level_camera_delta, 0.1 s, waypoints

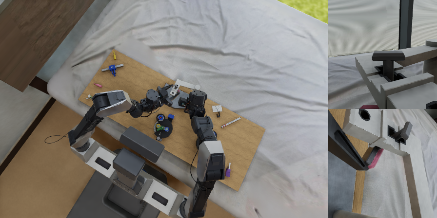R 137 947 289, -3 73 68, 32 -64 70, 34. L 63 979 333, 77 28 58, 60 0 -80, 52. Camera 1229, 0 97 23, 100 0 0

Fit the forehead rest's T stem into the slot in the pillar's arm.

R500500500500500500499 L502506497499474501460
